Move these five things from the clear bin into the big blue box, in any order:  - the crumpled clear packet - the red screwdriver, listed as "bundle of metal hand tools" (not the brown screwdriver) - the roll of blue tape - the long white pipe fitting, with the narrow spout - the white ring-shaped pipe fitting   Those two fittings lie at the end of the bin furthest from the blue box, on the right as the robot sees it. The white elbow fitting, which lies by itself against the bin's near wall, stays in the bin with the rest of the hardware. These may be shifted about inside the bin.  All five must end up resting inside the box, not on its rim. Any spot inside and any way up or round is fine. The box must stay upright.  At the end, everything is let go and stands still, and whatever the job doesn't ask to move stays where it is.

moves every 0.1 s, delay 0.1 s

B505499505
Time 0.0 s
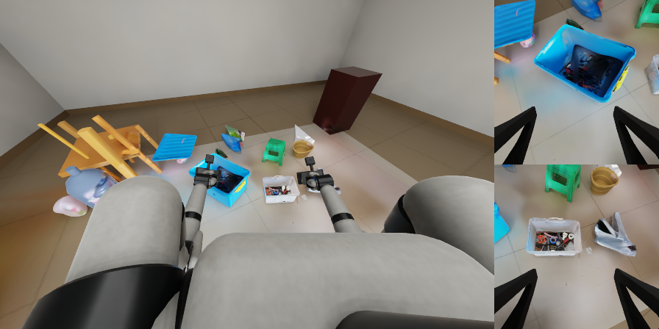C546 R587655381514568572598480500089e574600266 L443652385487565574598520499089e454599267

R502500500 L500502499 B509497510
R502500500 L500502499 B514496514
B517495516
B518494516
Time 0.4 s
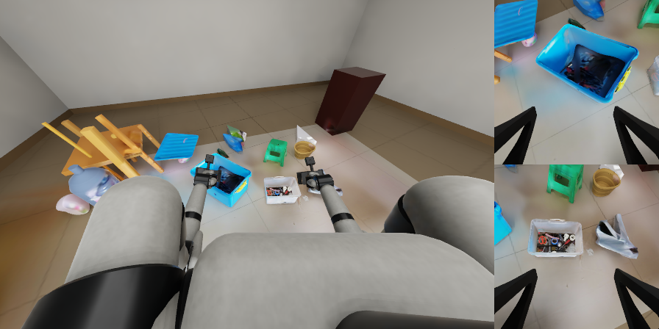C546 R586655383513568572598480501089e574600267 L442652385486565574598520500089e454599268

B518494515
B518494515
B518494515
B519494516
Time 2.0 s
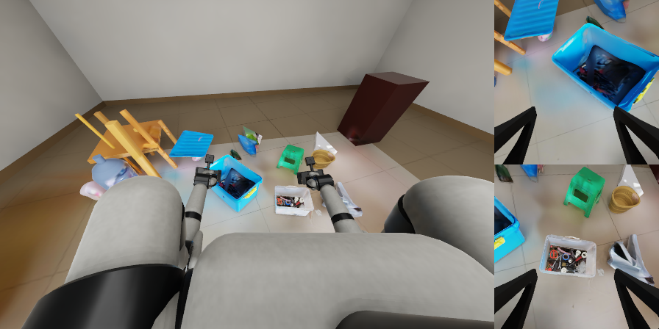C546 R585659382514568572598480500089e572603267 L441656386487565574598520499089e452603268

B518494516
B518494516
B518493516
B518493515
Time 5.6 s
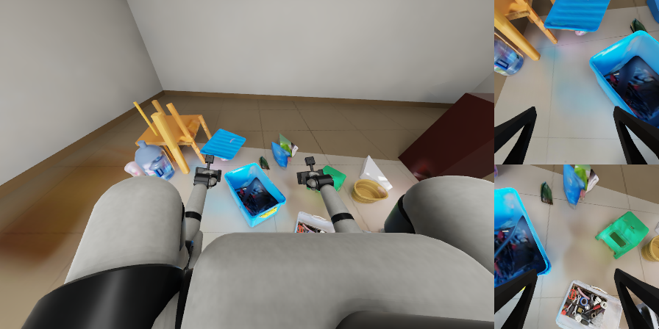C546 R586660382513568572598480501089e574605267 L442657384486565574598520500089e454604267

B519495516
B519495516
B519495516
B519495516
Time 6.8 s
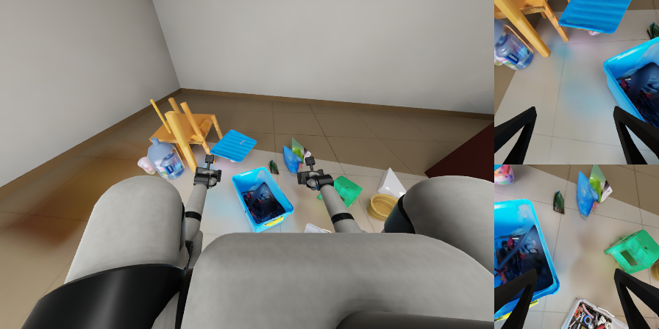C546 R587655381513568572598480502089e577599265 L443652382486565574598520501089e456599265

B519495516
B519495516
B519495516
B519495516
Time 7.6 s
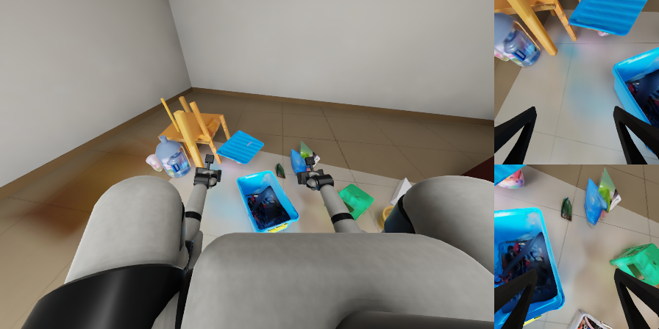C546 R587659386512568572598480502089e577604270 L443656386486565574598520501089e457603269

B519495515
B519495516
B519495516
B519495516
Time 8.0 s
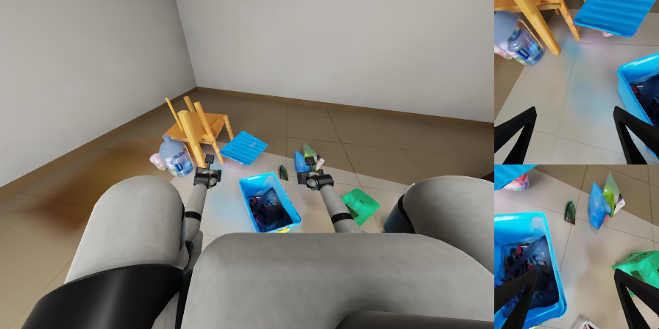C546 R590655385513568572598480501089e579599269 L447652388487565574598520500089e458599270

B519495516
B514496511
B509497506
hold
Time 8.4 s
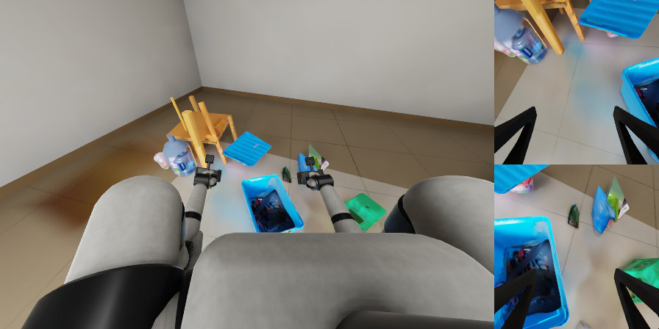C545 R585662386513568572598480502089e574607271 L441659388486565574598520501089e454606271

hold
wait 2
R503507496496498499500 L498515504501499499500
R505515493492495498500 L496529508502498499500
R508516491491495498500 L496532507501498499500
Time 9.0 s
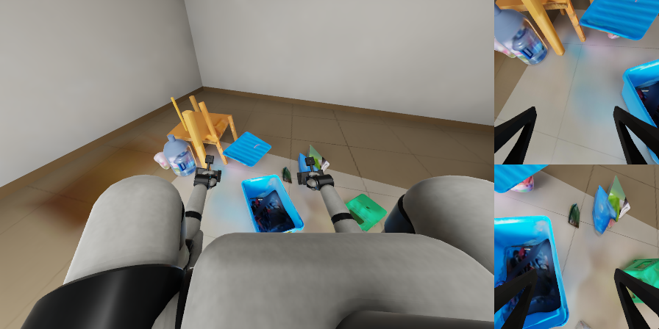C545 R586664385512570570598480503089e575606271 L440663388485565575598520502089e455606272

R508515492491494498500 L498528510502498498500
R507515492490494498500 L497527515504498498500
R508515492490495497500 L498523515504499498500
R510517490490494497500 L502525513503499498500
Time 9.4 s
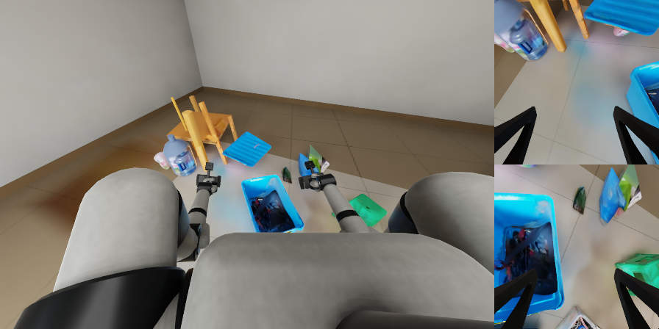C545 R588671382508579561597479513089e579604273 L437677390483563576598519506089e459603281

R510521488488492497500 L501525514503499498500
R510517492492495498500 L503517513
R510519492492495498500 L509517511502501497500
R504512495495496499500 L508513511
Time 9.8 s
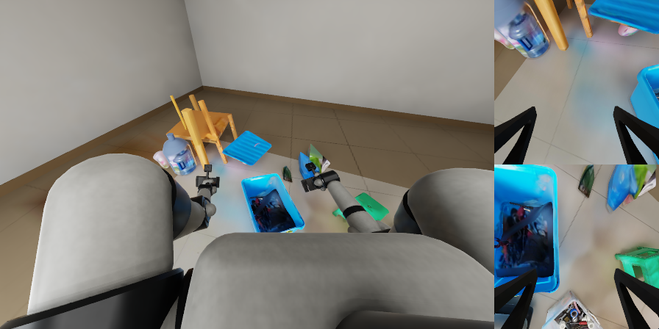C547 R594672371506587549595480525089e588600269 L440680388483562577598516508089e466593289

R509517492493495497500 L500519506502500499500e509523504
R506514495495496498500 L499516507e508521504
R509520490492495498500 L503519507502500498500
R507514493495496499500 L507515510502500499500
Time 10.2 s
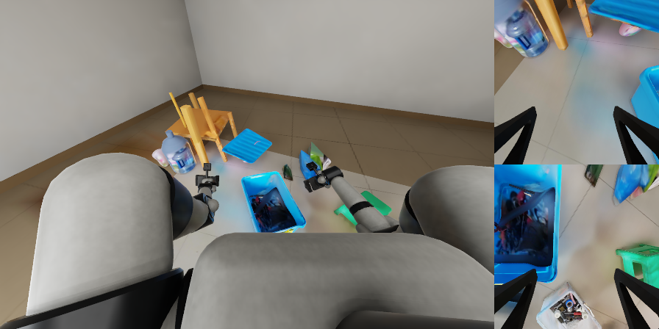C546 R596669371505591542592480532089e592595273 L438678392483561577598516509089e468592293

R509519491493495498500 L501519508502499499500
R505515494495496499500 L500515508
R508521489492495498500 L498519506502499499500
R507516491494497499500 L498516506
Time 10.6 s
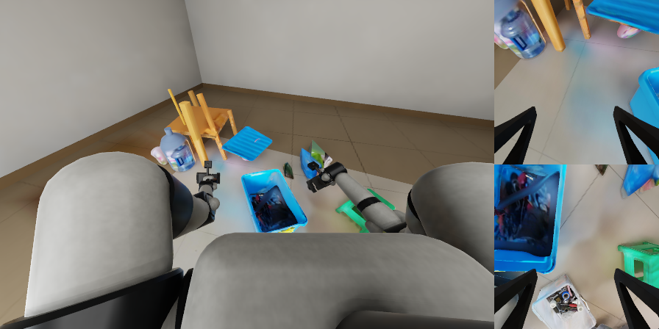C545 R599668369505594534590481539089e597592275 L439676398484559579599514509089e468592296

R510521488493495498500 L498520505501499499500
R507516492495496499500 L498516506
R506510495497498499500 L498511505
R507515492495497499500 L497514503501498499500
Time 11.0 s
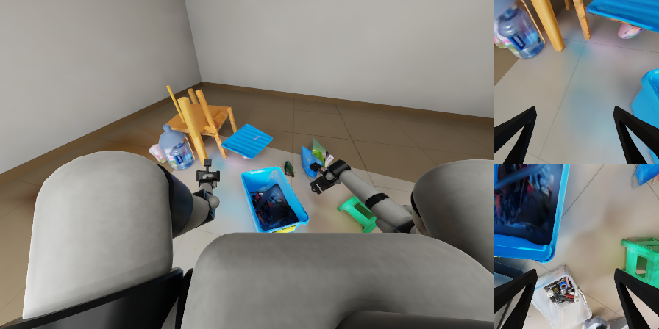C546 R601660366505596528588482544089e600582276 L438668400484559579599514510089e466585297

R504513492496497499500 L497511504
R510520487494496498500 L497517504501498499500
R507515490495497499500 L498513505
R506515491495497499500 L498513505
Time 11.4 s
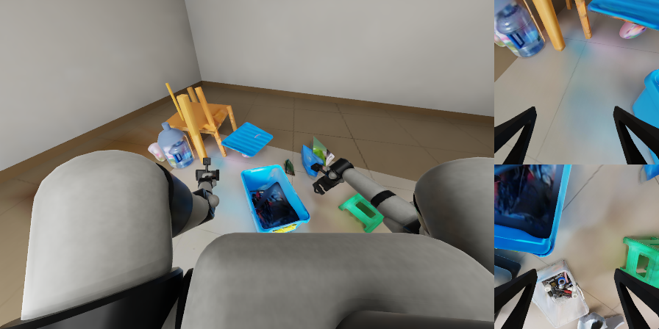C546 R605663358504598521585485550089e605581272 L439670396483558580598513512089e469588293

R509518489495496499500 L497516504501498499500
R507514491496496499500 L497513504
R511520486495496498500 L497518503501498499500
R505514491496497499500 L498513504
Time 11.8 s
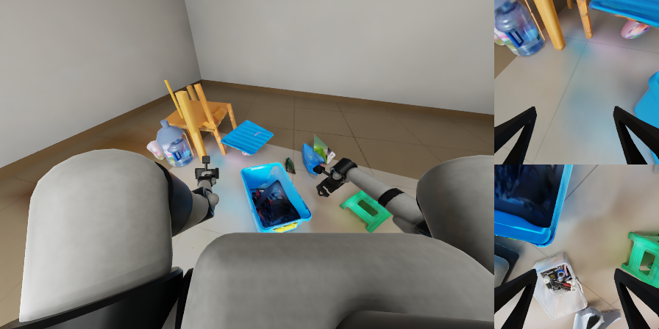C546 R608658354505599515583488555089e609574272 L440665399483557580599512512089e470584295

R506514492496497499500 L498512504
R508518489496496499500 L497516504501498499500
R507515490497497500500 L497513504
R510521486496496499500 L496517504502498500500
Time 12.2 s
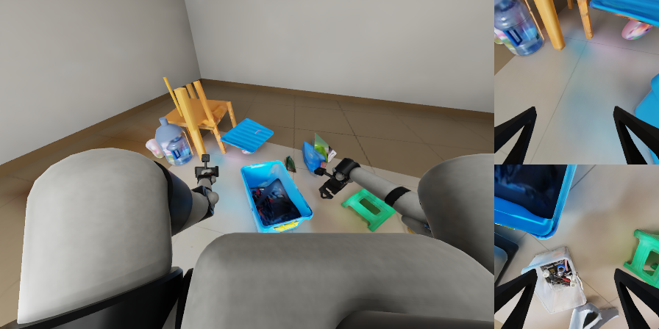C546 R607660350506599510581490558089e608574272 L436666402483556581599510513089e466587296

R505515491497496500500 L497513504
R505516490497497500500 L497514504
R508519486496496499494 L497516504501499499500
R506516489497497500494 L497512505
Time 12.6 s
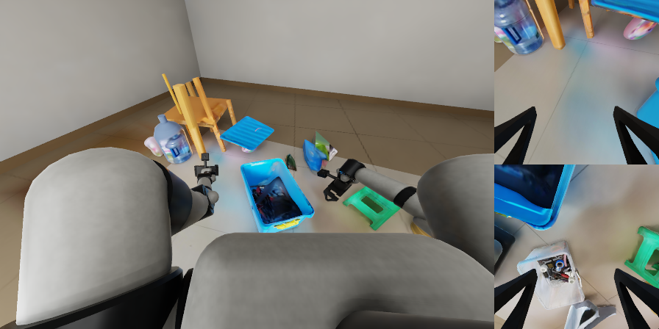C546 R610657348506600505578492563087e610568272 L435662405482555582598510514089e466584298

R508521485496496500500 L497517504501498499500
R503515490498497500500 L497512504
R506516489498498499500 L497513504
R506520485497497500500 L496517503501498499500
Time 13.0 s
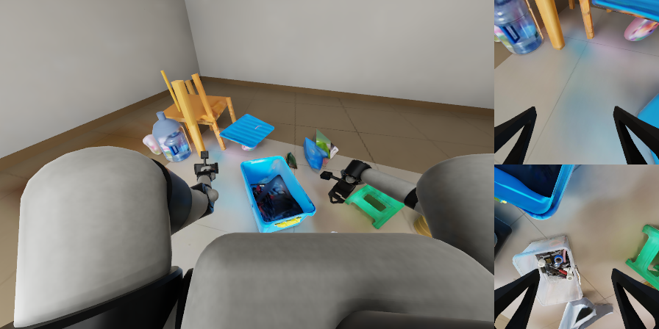C546 R608657341506600503575493566083e610567267 L432662403482554582598509515089e463585296

R507517486497497500500 L496514503
R508524481496497500500 L497518502
R503516488498498501500 L497513503
R504516487498498501500 L497513503501498500500
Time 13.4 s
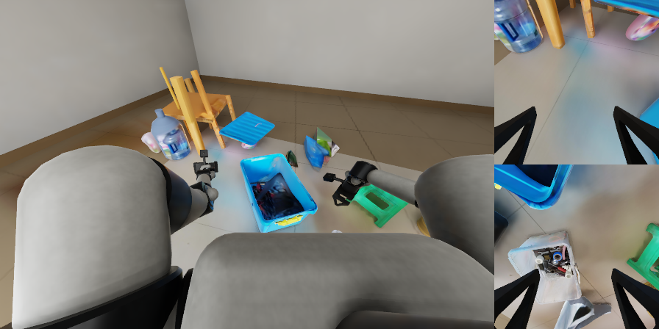C546 R616655337507600500572495569083e617562266 L435659404482554582598508517089e467583296

R506521483497497501500 L496516504502498499500
R506518486498497500500 L497514503
R508523481497497500500 L497517504
R503516488 L496512504
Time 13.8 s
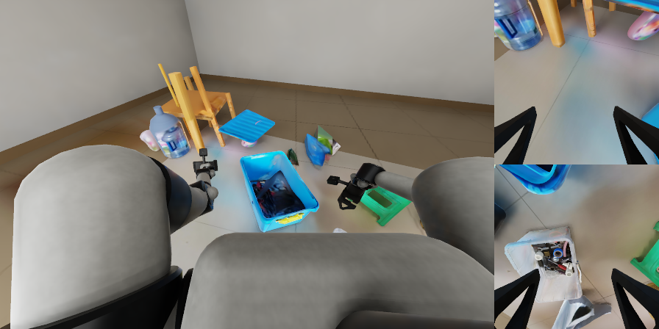C545 R613653335506600498571497570083e613556266 L431656412483553583598507516089e461581303

R506516487 L495512504501498500500
R507520483498498500495 L495517504
R511528475498496500495 L496522503501498499500
R510522482 L496519503
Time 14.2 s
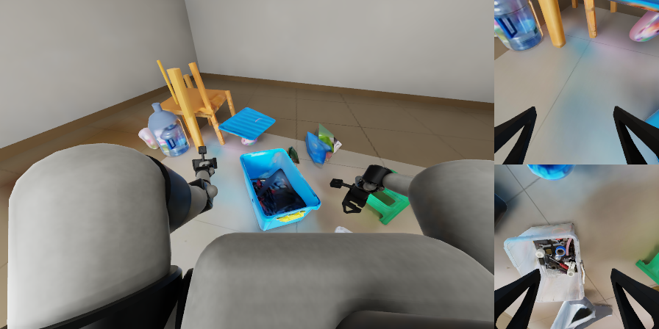C546 R617657327506600495568499573080e619558261 L432659407481552583598506519089e464586298

R507518486 L496517503
R507520484500498501500 L495518505501498500500
R512525477500497501500 L495519504502498499500
R511520481 L495519503
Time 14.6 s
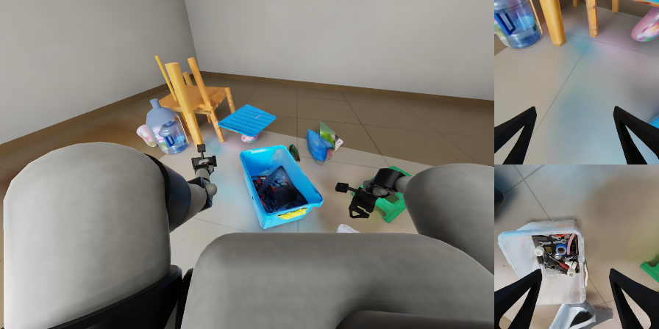C545 R622651322505600495566500575078e622546259 L433651411481551584598504520089e465580300

R506518485 L496517503
R506520485500498501500 L496519504501498500500
R511526477501497501500 L496520504501498499500
R510519482 L495518503
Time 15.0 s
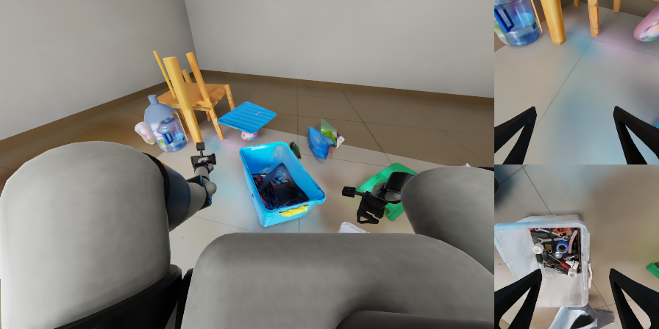C545 R626653314504600496565500576078e622542256 L434653414481549585598503520089e465583303

R506517485 L495517503500498500500
R506519484501498501494 L495517505501498500500
R512525477502498500494 L496520504502498499500
R509519482 L496519503
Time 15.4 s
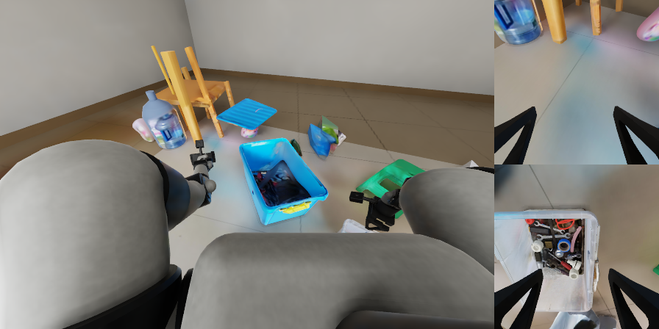C546 R627650308503600496562501579074e622533255 L430648412479549585597502523089e464580300

R506514489500499500500 L496516503
R505519485501498502500 L495517504501498500500
R511521480 L494518506
R511523477501500501500 L494521505501498499500
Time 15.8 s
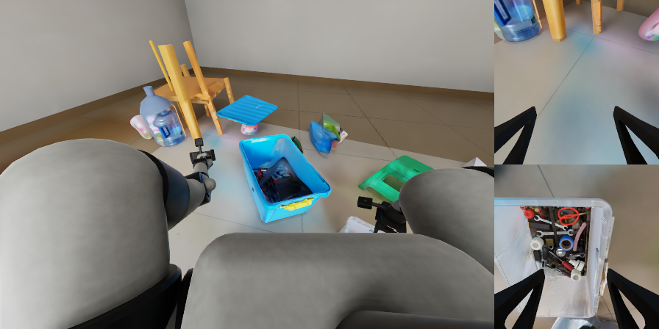C546 R626648304502600497559501581072e617526258 L424645416477547585597501525089e460579304

R508515488 L495517502
R507513491501499500495 L497515502
R506511492502499500495 L496511502500498500500
R507510492 L496509503
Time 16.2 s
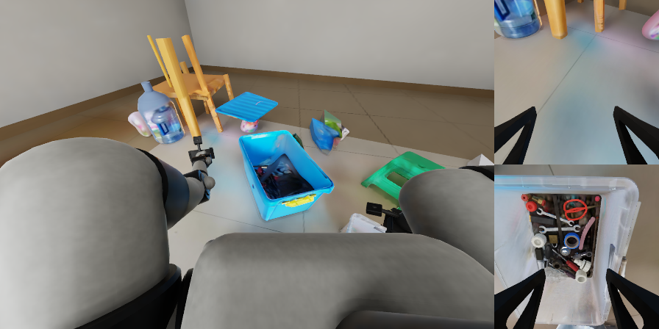C545 R634644297500600498559501581067e621519255 L431640418478547585597500525089e466576304

R506511490 L497510502
R505508495 L498509501
R504507496 L498506501
R504506496501499500500 L497505501
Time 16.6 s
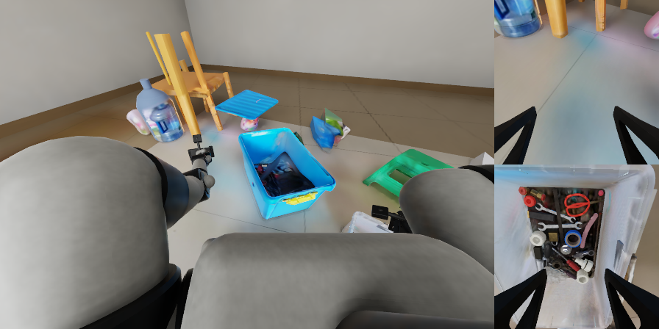C545 R634642291500600498560501580067e618515252 L430639417478547586597500524089e464574303

R505505495 L497504501501498500500
R506506494 L497505501
R505504497 L498505500
R503502499 L498503500
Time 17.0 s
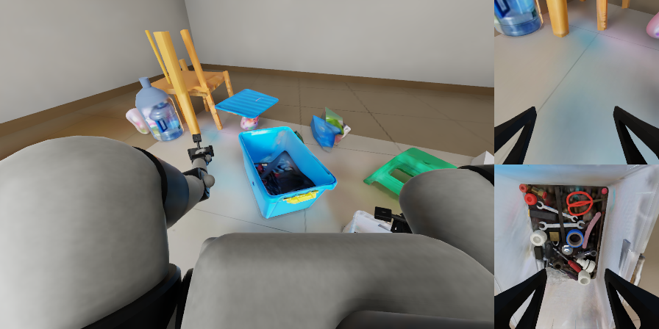C545 R635640291499600499559501581067e620513254 L430637417477547585597500526089e465572304

R503500500 L498501500
R503499500
R502500500
R502500500
hold
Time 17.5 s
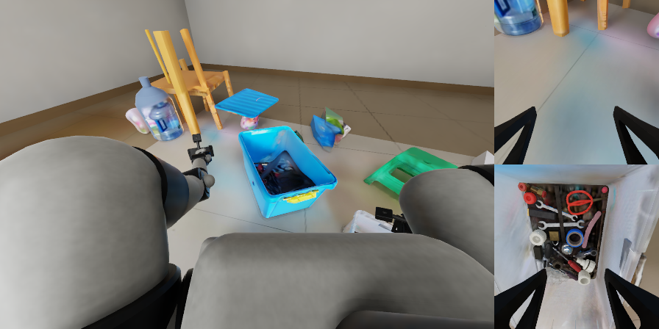C545 R636640290500600499559501581067e619512253 L430636417476547585596500527089e465572304

hold
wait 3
R502515496500493499500
R503530492499486497500
R499527491498490498500
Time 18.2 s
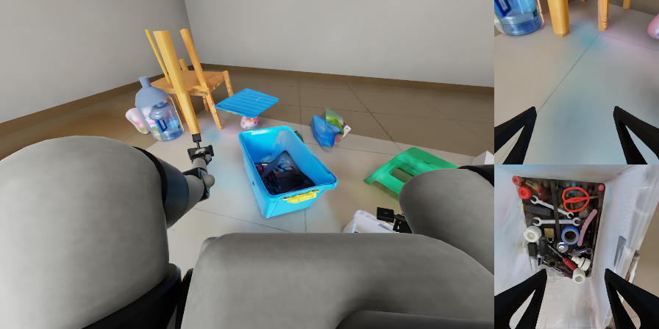C545 R640642290505600500551497586067e620514254 L430635417476547585596500527089e465572304

R492531491498490500500
R498534492498486498500
R498526495499489499500
R494530491498491500500
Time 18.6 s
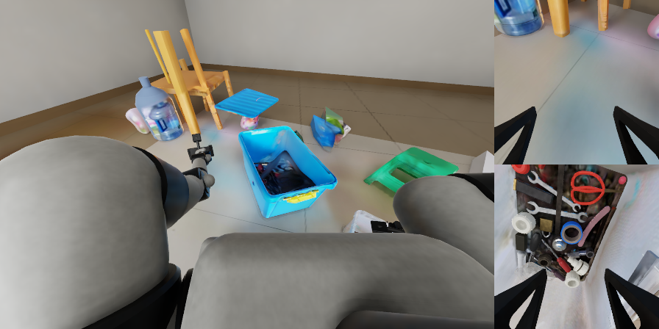C545 R639653286507600498537500593067e622523255 L430635417476547585596500527089e465572304

R499534495499489498500
R499532496499490498500
R495535496499496501500
R501537502500499500500
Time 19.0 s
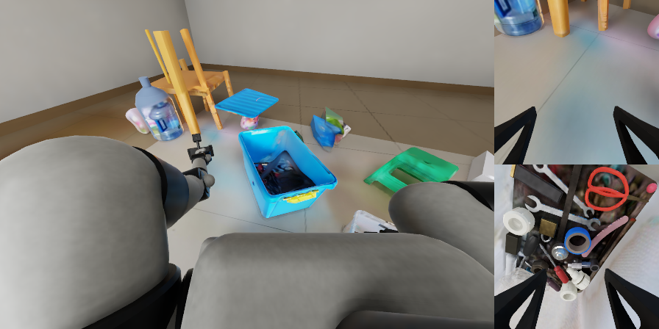C545 R640664285510599498525499597067e624534254 L430635417476547585596500527089e465572304

R500532504
R494531498
R497529498
R498526500
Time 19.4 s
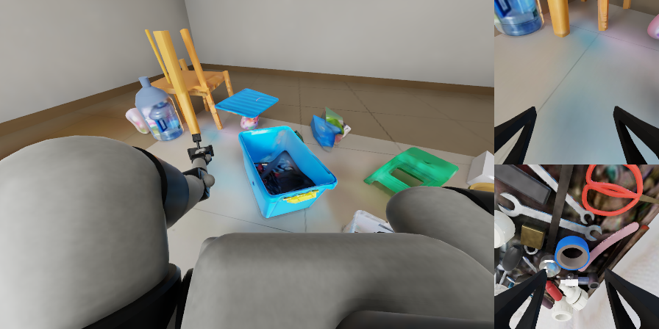C545 R642675287511599499525498597067e624545253 L430635417476547585596500527089e465572304

R495523497
R494514497499500502460
R495507498499500501460
R497503500499500501460
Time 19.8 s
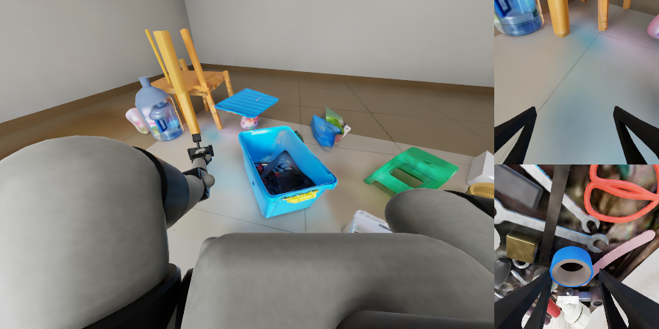C545 R642680287510599499525498597046e624551252 L430635417476547585596500527089e465572304

R497503500499500501462
R497503500500500501462
R497503500500500500462
R497491500
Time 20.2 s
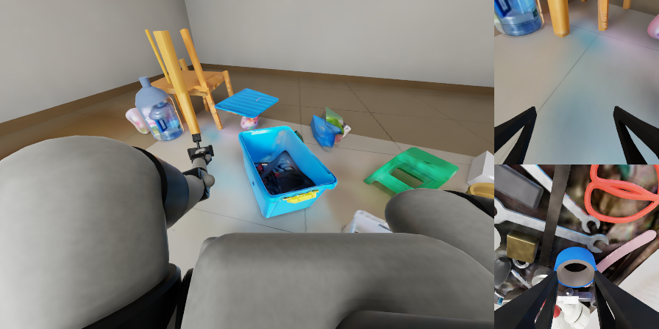C545 R642680287510599498524499597039e624549252 L430635417476547585596500527089e465572304

R495480500
R497464497
R503454497
R502448497
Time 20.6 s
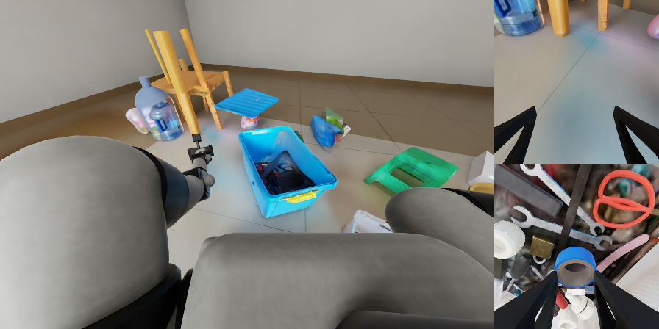C545 R637670284508600497524501597039e624539254 L430635417476547585596500527089e465572304

R501447496
R501447493
R501446494
R501466498
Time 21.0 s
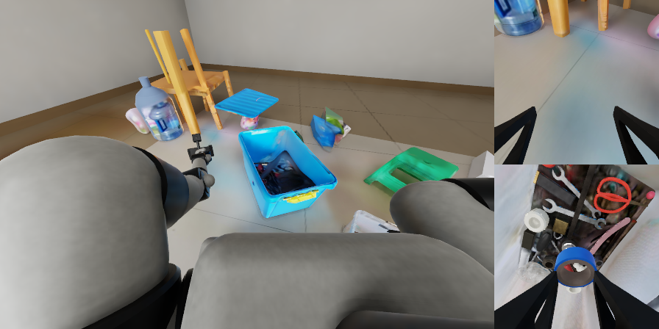C545 R636650281509600497524501597039e622521255 L430635417476547585596500527089e465572304

R503486502
R501498501
hold
hold
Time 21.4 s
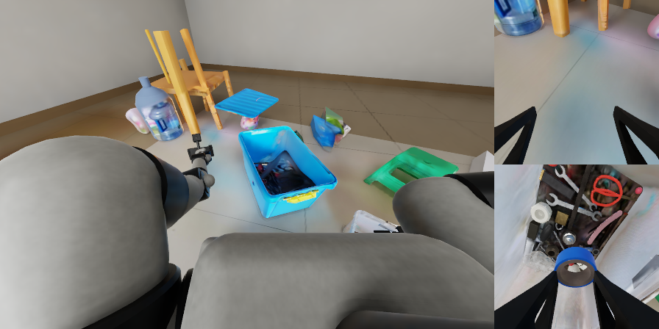C545 R637646282510599498524499597039e619513255 L430635417476547585596500527089e465572304

R494483508500506499490
R488467516500511497490
R485468525500515495490
R487479528500517493490
R479488528500517495490
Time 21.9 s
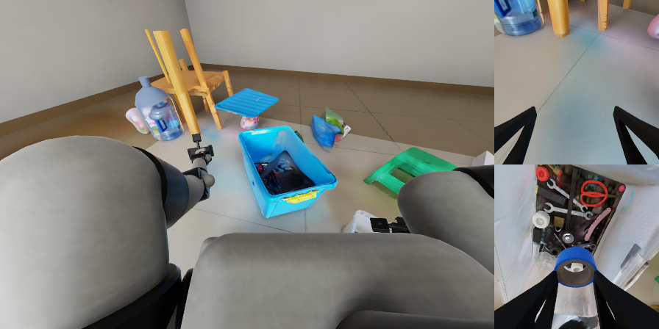C545 R633636289517598495543497590039e618510254 L430635417476547585596500527089e465572304

R470492528501517498490
R481495518501511499490
R481493519501509500490
R478490521500513500490
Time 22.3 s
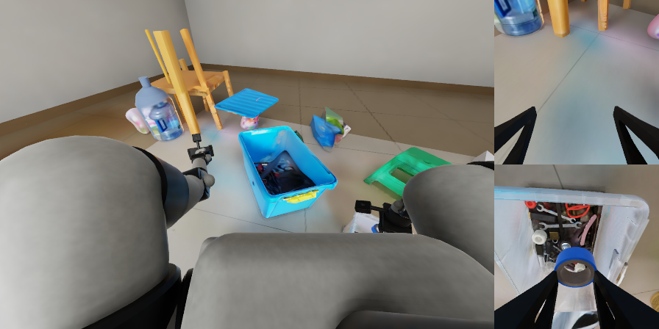C545 R625633296519598491559496580039e621515254 L430635417476547585596500527089e465572304

R476490525501511500490
R475490523502510501490
R474488521501511502490
R472485526502511503490
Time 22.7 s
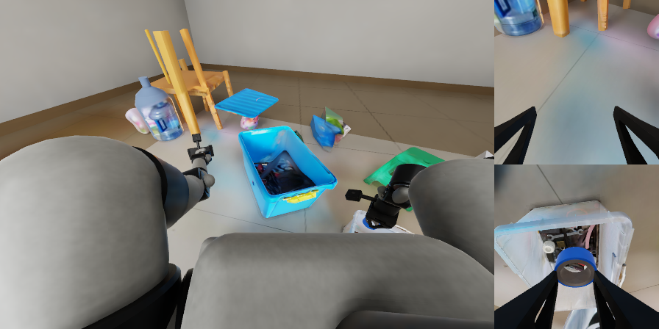C545 R615629304515598489572497569039e622522256 L430635417476547585596500527089e465572304

R472484526503509504490
R472484522503508505490
R472483522503507506490
R484489515502505503490
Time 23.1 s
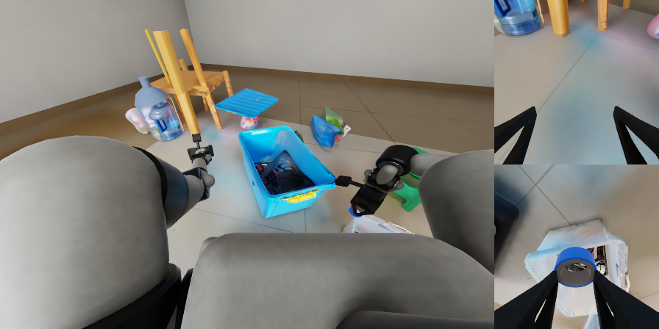C545 R603623313507599491580500560039e623527259 L430635417476547585596500527089e465572304

R483488513502503504490
R478485512502503507490e496493505
R472480518504503509490e495491506
R483485516504502505490
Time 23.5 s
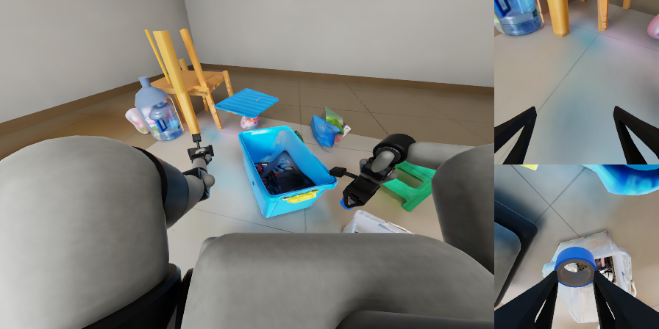C545 R595617317498600492583506556039e622527261 L430635417476547585596500527089e465572304

R476481518506501509490
R466476516506501514490
R459469519508500517490
R460469517508499517490
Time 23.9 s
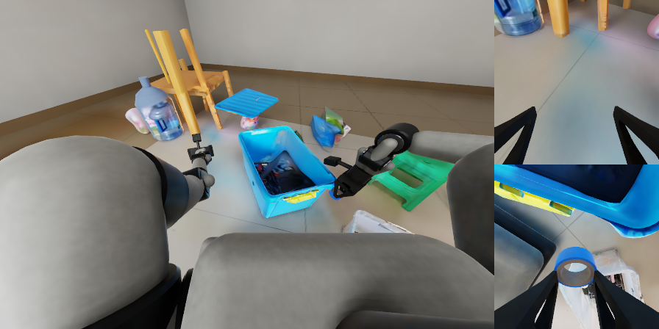C545 R582609325481598502581515556039e621524261 L430635417476547585596500527089e465572304

R460472514507498517490
R460471515507498517490
R463476514506498515490
R466482513505499513490
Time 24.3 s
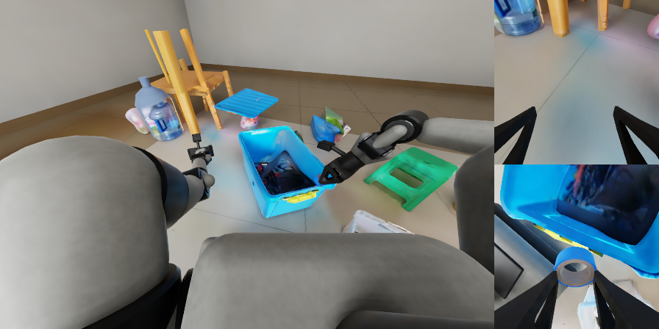C545 R567599331459591510576527559039e621522261 L430635417476547585596500527089e465572304

R467486512504499512490
R467496515503498509490
R468506518502497506490
R476508513501498504490e495519519
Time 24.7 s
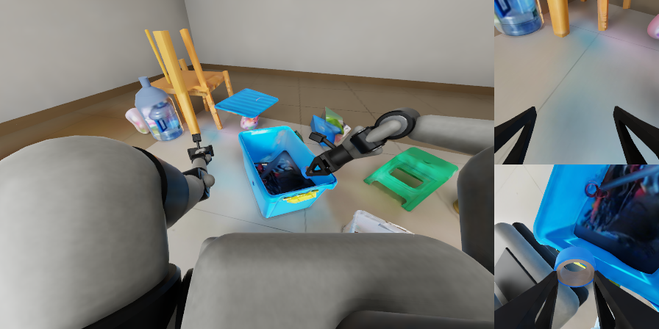C545 R554596337447584513570534563039e620526265 L430635417476547585596500527089e465572304

R482517510498498501490e493520520
R487526512498499497490
R488518512
R488521506498498497490
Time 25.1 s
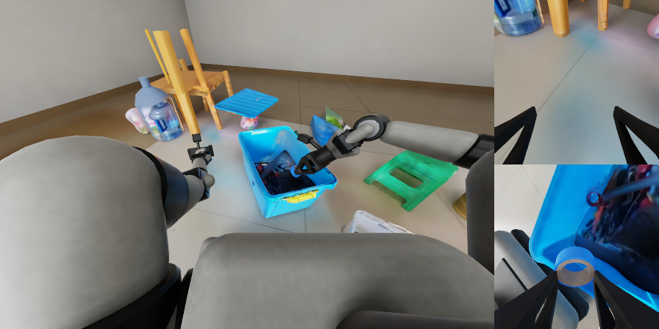C545 R547601342446583512569535564039e617535273 L430635417476547585596500527089e465572304

R493532507496498494490
R492531507496499495490
R488530505495498496490
R492533508496498494490
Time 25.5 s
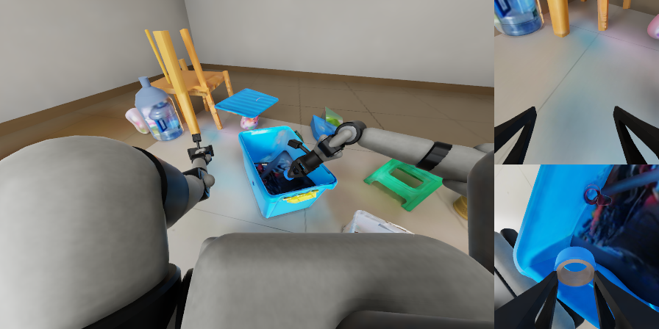C545 R545613345453588507571533562039e612544281 L430635417476547585596500527089e465572304

R491532508496498494490
R488532506495498495490
R489534509496498494490
R490531507496498495490
